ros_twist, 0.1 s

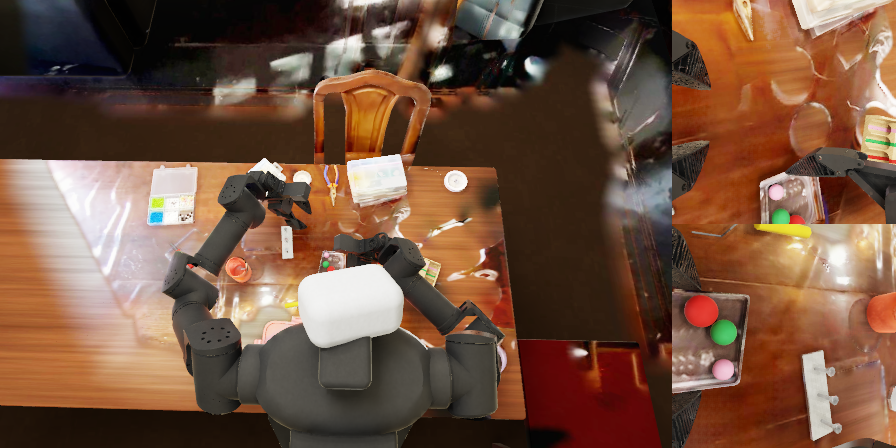R 343 37 36, 3 60 -80, 100 -5 0, 81. L 478 121 87, -12 -49 -87, -97 22 0, 44. Camera -5 8 1345, 35 1 -94, 2 -100 -1

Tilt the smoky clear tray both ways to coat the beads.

right_twist: {linear: {x: 0.005, y: -0.016, z: -0.008}, angular: {x: 0.39, y: 0.00, z: -0.04}}
right_gripper: {position: 0.040}
left_twist: {linear: {x: 0.000, y: 0.000, z: 0.000}, angular: {x: 0.00, y: 0.00, z: 0.00}}
left_gripper: {position: 0.045}
